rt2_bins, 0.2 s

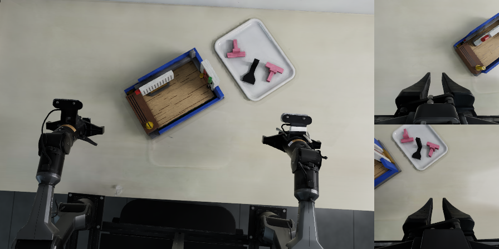R 281 -318 156, 39 0 -92, -2 -100 -1, 25. L 278 304 160, 40 -2 -91, -2 -100 1, 29. Camera 127 -26 1315, 14 1 -99, 7 -100 0

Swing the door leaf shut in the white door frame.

0 128 128 128 128 128 128 191 128 128 128 128 128 128 178
